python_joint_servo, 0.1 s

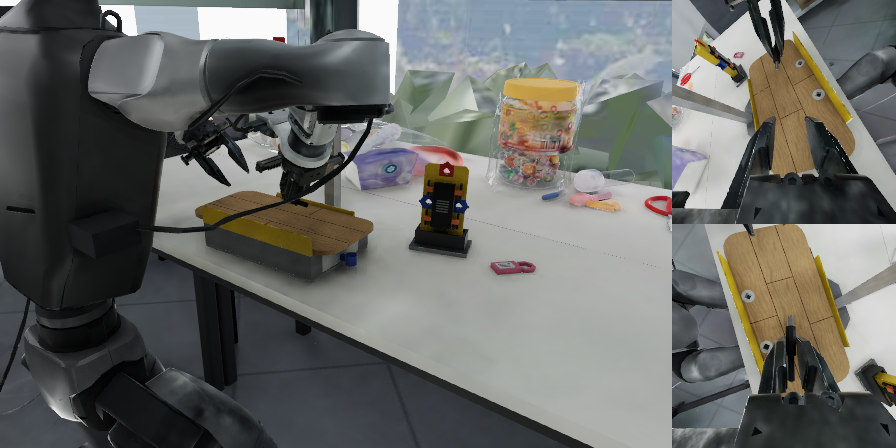R joints -70 -86 63 -42 64 45 21, 227 -95 100, 23 50 -84, 96 -24 13, 10. L joints -67 78 -77 -22 -33 -7 -31, 233 34 106, 8 -79 -60, -88 22 -41, 31. Camera -289 -607 359, 71 59 -38, 64 -77 0
right.servo_j([-1.225, -1.507, 1.092, -0.729, 1.125, 0.778, 0.358])
right.gripper.move(0.010)
left.servo_j([-1.166, 1.357, -1.336, -0.378, -0.571, -0.129, -0.549])
left.gripper.move(0.031)

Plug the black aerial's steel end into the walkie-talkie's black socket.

right.servo_j([-1.306, -1.550, 1.100, -0.736, 0.887, 0.771, 0.577])
right.gripper.move(0.000)
left.gripper.move(0.032)
